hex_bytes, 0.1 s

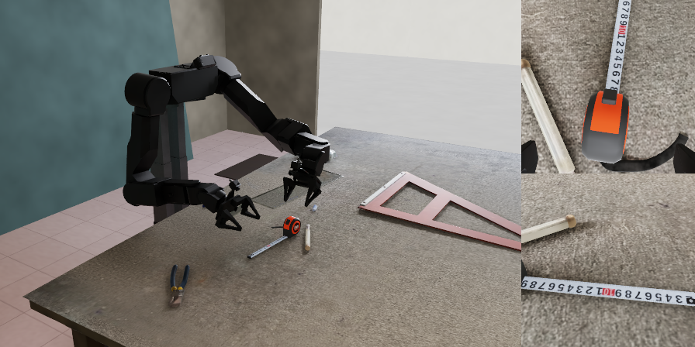R -41 722 1526, 78 36 -52, -56 0 -83, 100. L 118 678 1596, -37 75 -55, -83 0 55, 76. Camera 791, 0 34 94, 100 0 0

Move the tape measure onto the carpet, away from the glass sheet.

80080080080080080001880380080E8068048053F1
